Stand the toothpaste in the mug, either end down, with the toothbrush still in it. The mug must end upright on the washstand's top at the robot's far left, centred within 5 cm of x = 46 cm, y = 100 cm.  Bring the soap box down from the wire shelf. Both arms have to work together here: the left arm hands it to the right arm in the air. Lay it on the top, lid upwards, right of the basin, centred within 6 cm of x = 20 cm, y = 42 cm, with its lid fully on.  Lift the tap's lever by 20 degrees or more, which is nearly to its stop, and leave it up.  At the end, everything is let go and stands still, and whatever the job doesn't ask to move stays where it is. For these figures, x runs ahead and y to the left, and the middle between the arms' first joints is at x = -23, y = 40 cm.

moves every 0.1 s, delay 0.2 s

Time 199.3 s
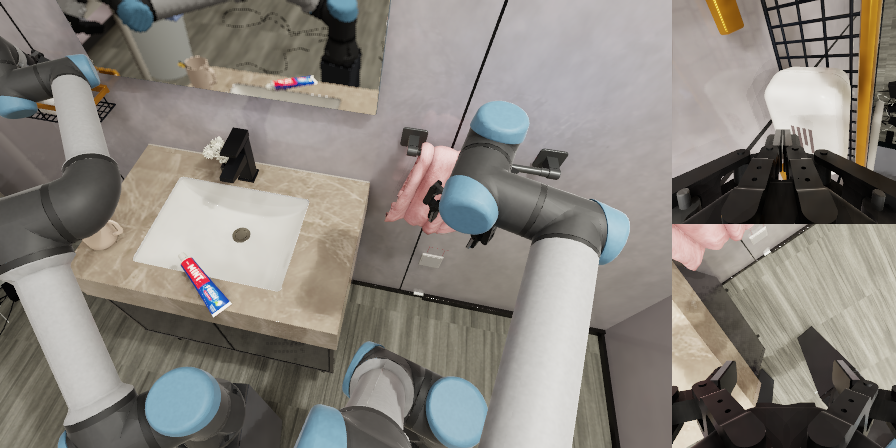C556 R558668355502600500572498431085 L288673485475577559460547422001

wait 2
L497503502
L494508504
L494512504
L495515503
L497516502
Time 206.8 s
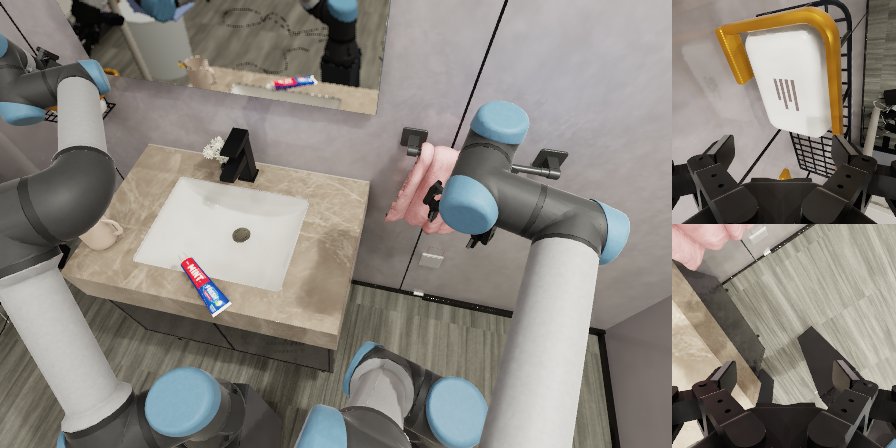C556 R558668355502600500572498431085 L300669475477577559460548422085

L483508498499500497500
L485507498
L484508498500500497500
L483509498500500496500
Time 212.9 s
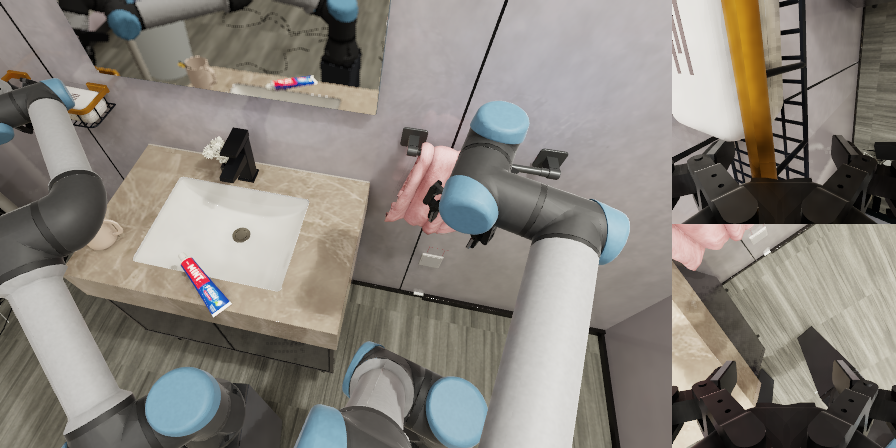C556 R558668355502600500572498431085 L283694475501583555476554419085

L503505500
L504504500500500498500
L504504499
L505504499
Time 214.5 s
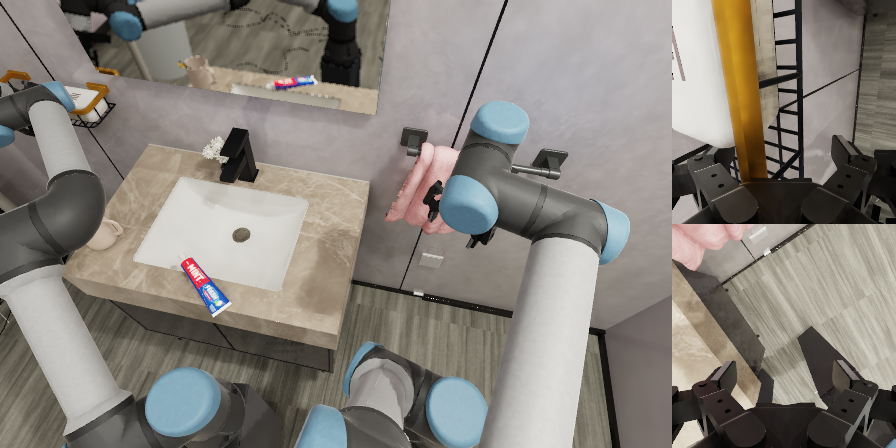C556 R558668355502600500572498431085 L284696474504583555478555419085

L506502502
L506502502
L506502502
L506502502
L506502502
L507500502
L507498502501501499500
L507494502
L507491503503501498500
L507488503503501498500
L507485504504501498500
L507482504504501499500
L507481504505501500500
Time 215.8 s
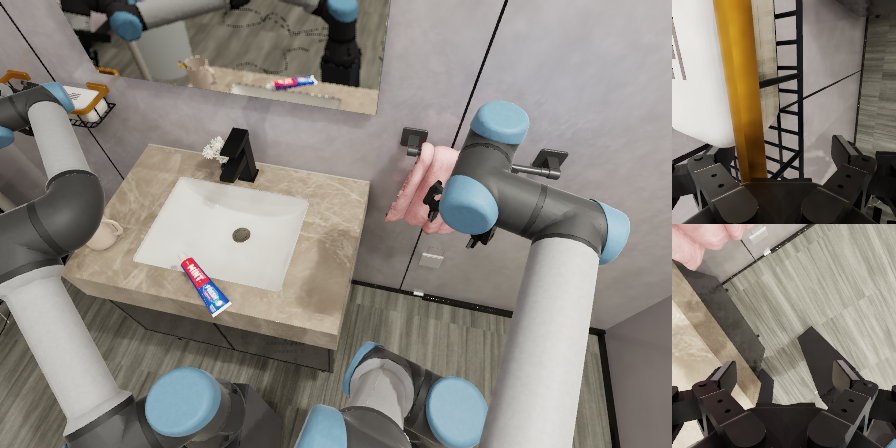C556 R558668355502600500572498431085 L284695474505582557479556420085

L507479504505501500500
L507479504505502501500
L507478503504502501500
L508478503504502501500
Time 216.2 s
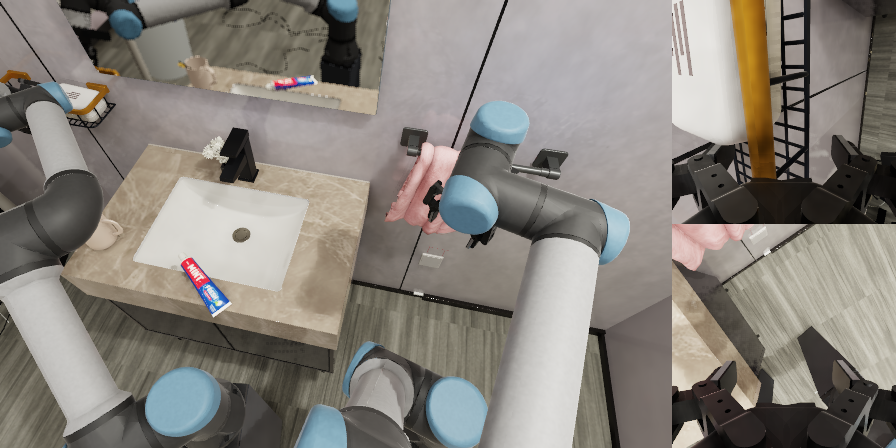C556 R558668355502600500572498431085 L284692475505580559479559422085

L508481503503502500500
L508485503503502500500
L508488503
L508491503
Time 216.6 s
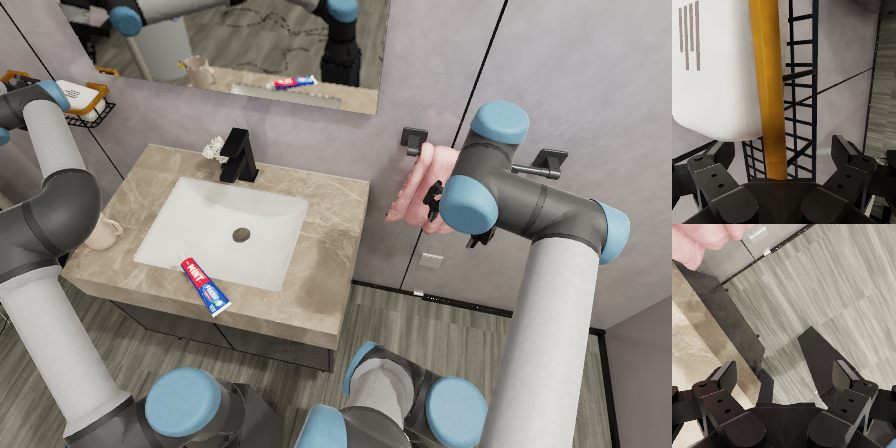C556 R558668355502600500572498431085 L284689475505579561478560423085

L508492503
L508493503
L508494503
L508494504
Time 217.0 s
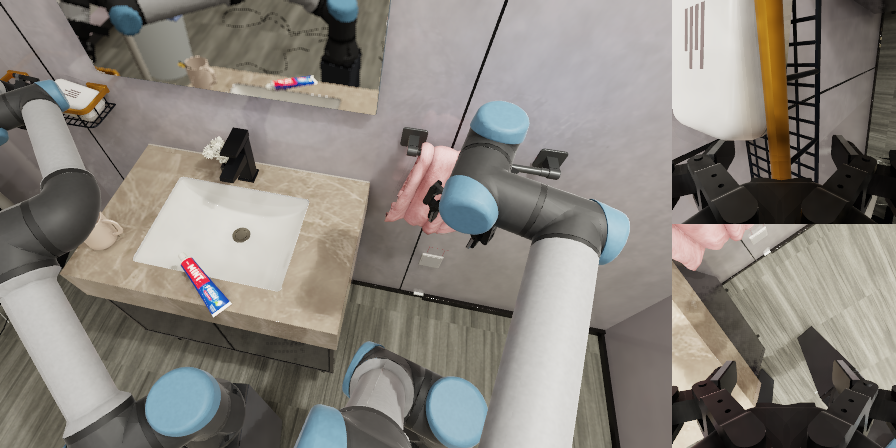C556 R558668355502600500572498431085 L284688475505579562478561424085

L508491505
L507488506
L508484505500501501500
L509483505
L509483504500501502500
L509482504501501503500
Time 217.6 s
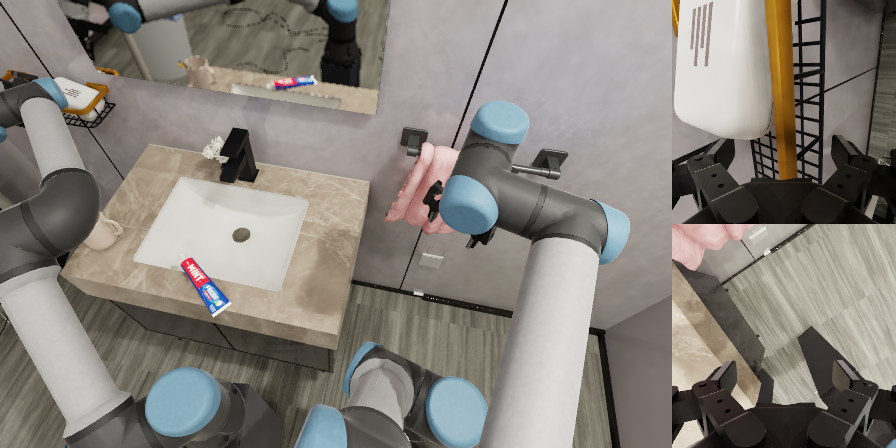C556 R558668355502600500572498431085 L285686475504579562478561424085

L510480504501501503500
L511480503501501503500
L511481503501501503500
L512482503501501504500
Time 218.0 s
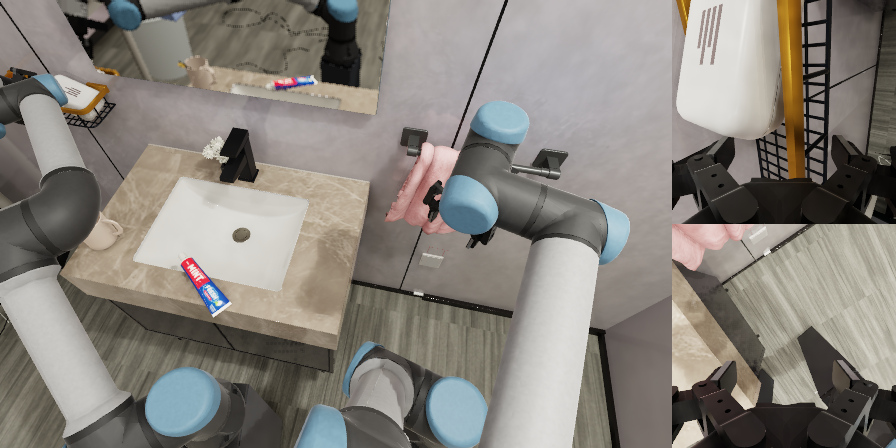C556 R558668355502600500572498431085 L285683475503579562477561424085

L512483503501501504500
L512483502501501504500
L512484502501501503500
L512484502
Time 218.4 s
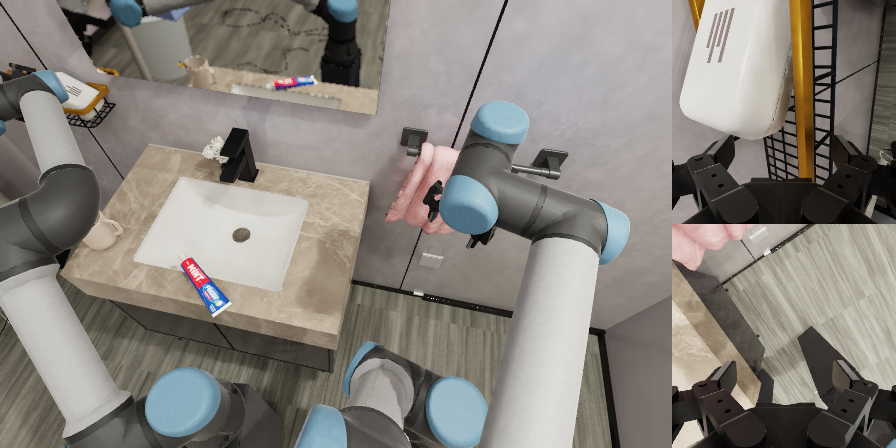C556 R558668355502600500572498431085 L287680475501578562475560424085

L512485502
L512485501
L512486501
L512486501
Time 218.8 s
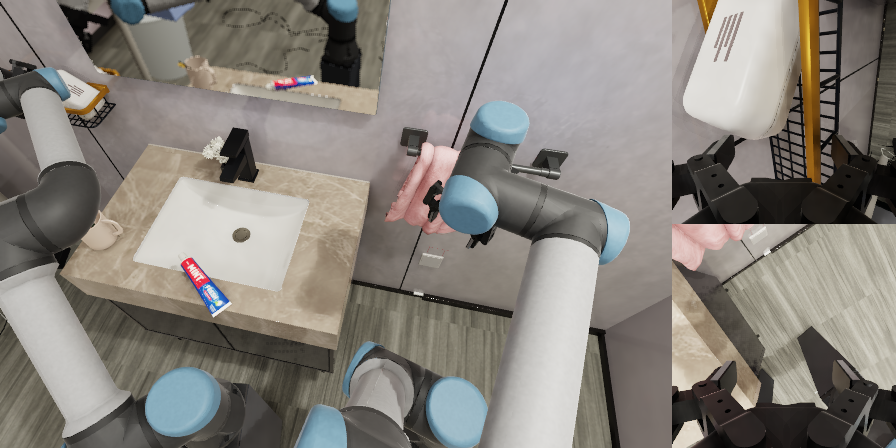C556 R558668355502600500572498431085 L288677475500578563474560425085

L510489501
L509491502
L507493502
L506494502
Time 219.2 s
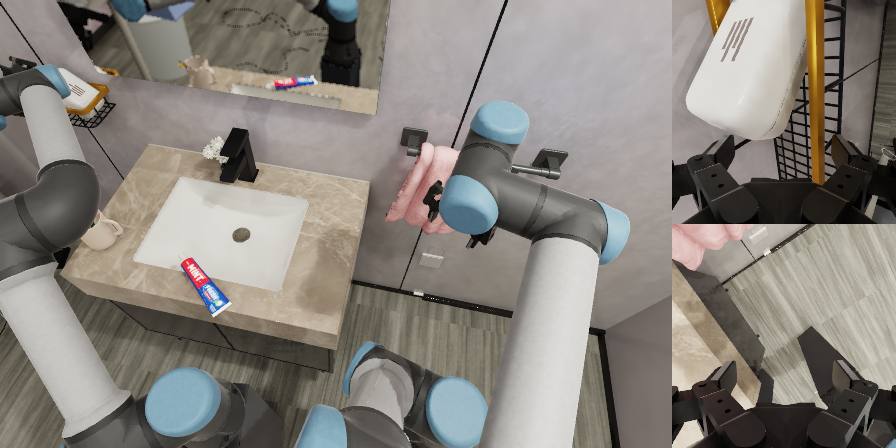C556 R558668355502600500572498431085 L290675474500578563474560425085

L506495502
L506495502
L505496502
L504497502
L503498502
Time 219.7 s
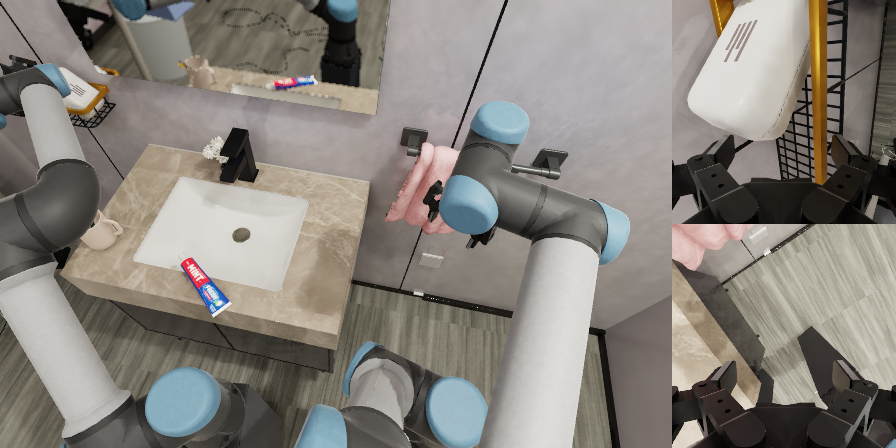C556 R558668355502600500572498431085 L290674475500578563474561425085

L502499501
hold
hold
hold
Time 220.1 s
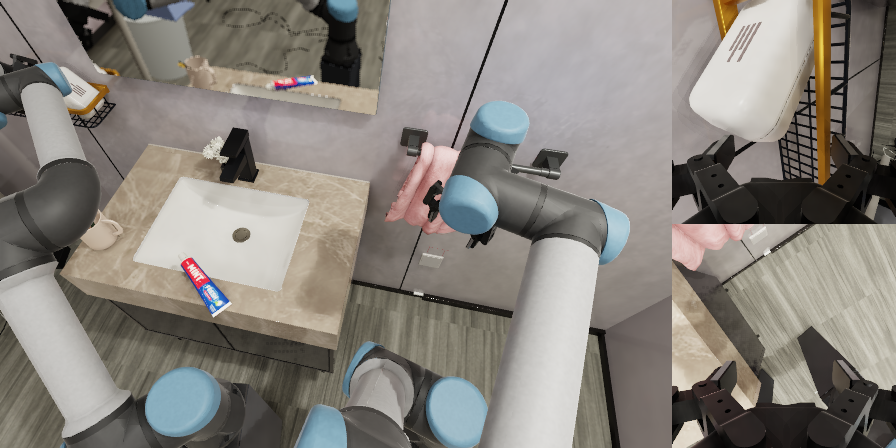C556 R558668355502600500572498431085 L291674475500578563473561425085

L503499500
L506498499
L509496499
L511495498
L512495498
L512496498
L510497499
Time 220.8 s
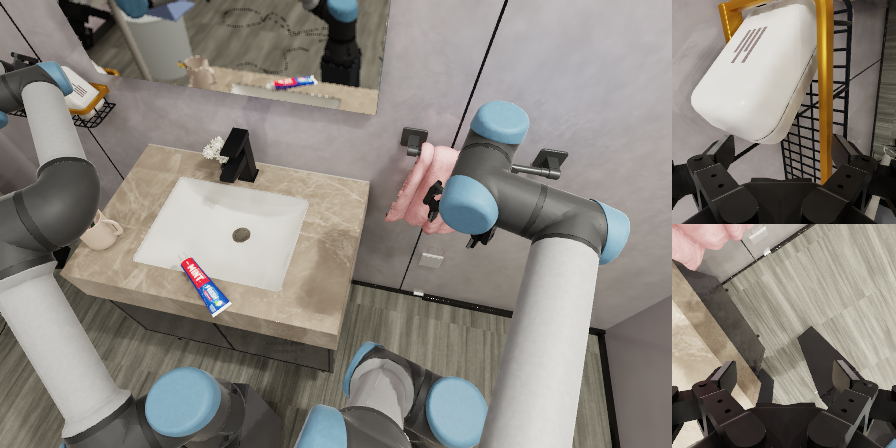C556 R558668355502600500572498431085 L293672474500578563473561425085

L509498499
L509498499
L508499498
L507499498
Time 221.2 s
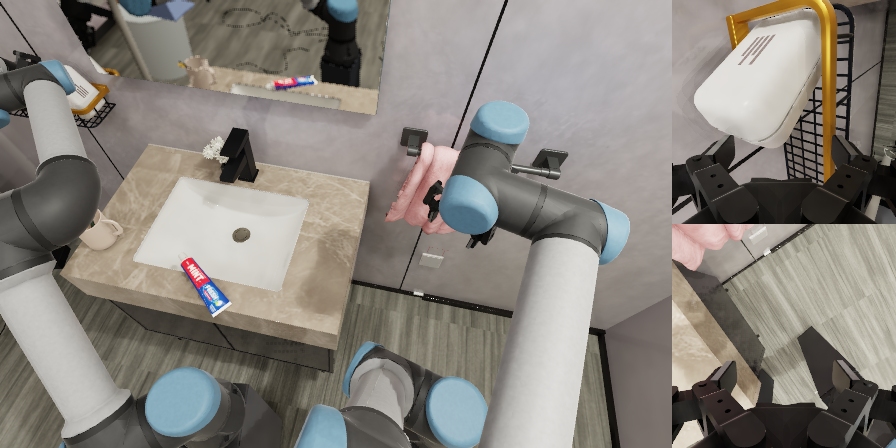C556 R558668355502600500572498431085 L296671474500578563473561425085

L506500498
L505500498
L505500499
L505501499
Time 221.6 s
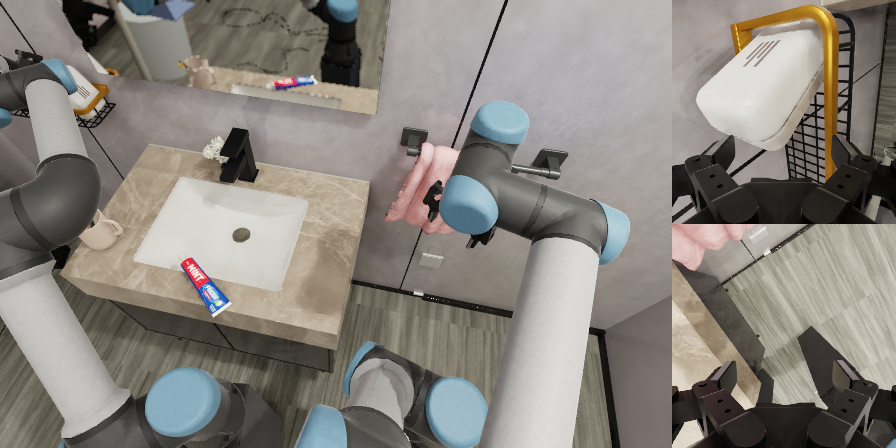C556 R558668355502600500572498431085 L297670474500578563473561425085

L504501499
L504501499
L503501499
L503501499
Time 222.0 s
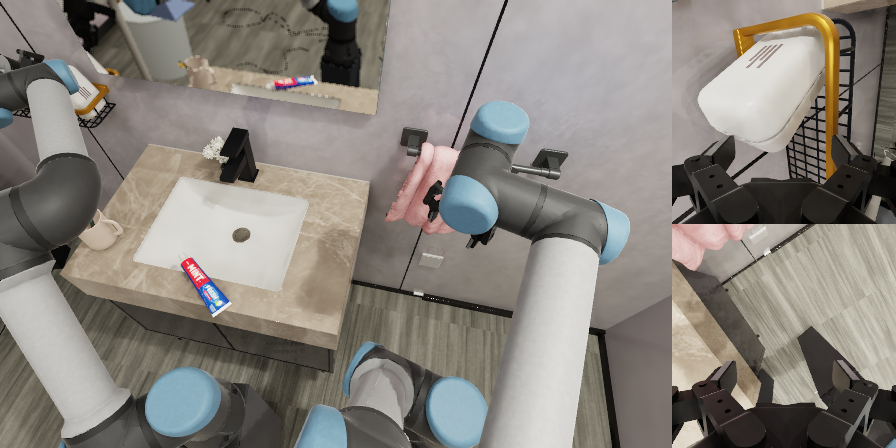C556 R558668355502600500572498431085 L299670473500578563473561425085

L503501499
L503501498
L502501498
L502501498
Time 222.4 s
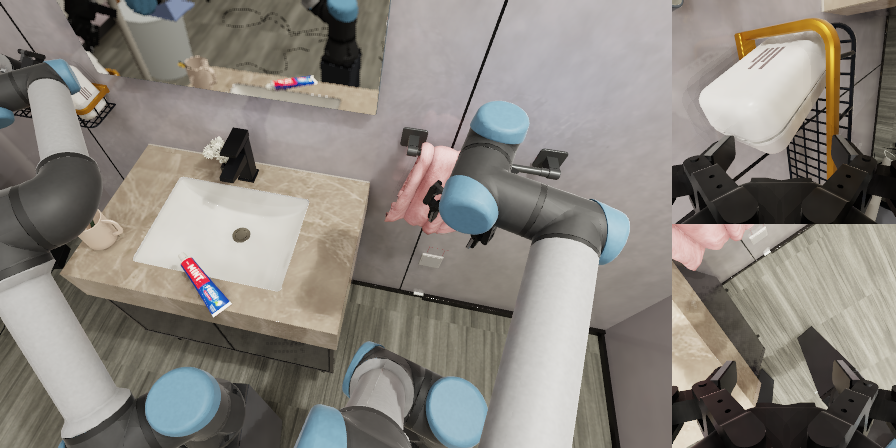C556 R558668355502600500572498431085 L300670473500578563473561425085

L502501499
L503501499
L503501499
L503501499
